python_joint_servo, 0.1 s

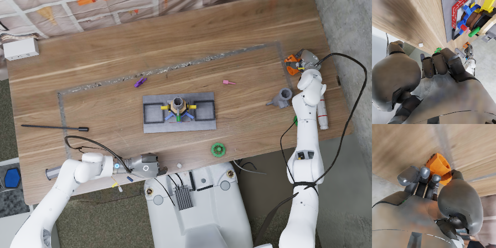R joints -14 -32 -15 -39 -36 -21 25, 689 -551 29, 19 24 -95, -40 90 15, 44, tips -53 -132 240, -52 -191 240, -11 -127 172, 11 -127 167, 23 -134 139. L joints -25 71 109 -106 77 -43 41, 347 133 98, 25 -21 -94, 0 -98 22, 54, tips -79 133 220, -78 200 222, -32 148 127, -13 151 125, 2 166 111. Camera 290 20 1384, 16 -3 -99, -21 -98 0
right.servo_j([-0.246, -0.563, -0.258, -0.680, -0.636, -0.374, 0.428])
right.gripper.move(0.044)
right.move_thumb(-0.053, -0.132, 0.240)
right.move_index(-0.052, -0.191, 0.240)
right.move_middle(-0.011, -0.127, 0.172)
right.move_ring(0.011, -0.127, 0.167)
right.move_little(0.023, -0.134, 0.139)
left.servo_j([-0.445, 1.233, 1.897, -1.849, 1.347, -0.758, 0.718])
left.gripper.move(0.054)
left.move_thumb(-0.079, 0.133, 0.220)
left.move_index(-0.078, 0.200, 0.222)
left.move_middle(-0.032, 0.148, 0.127)
left.move_ring(-0.013, 0.151, 0.125)
left.move_little(0.002, 0.166, 0.111)

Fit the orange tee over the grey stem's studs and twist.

right.servo_j([-0.271, -0.580, -0.251, -0.753, -0.638, -0.413, 0.466])
right.gripper.move(0.000)
left.gripper.move(0.056)
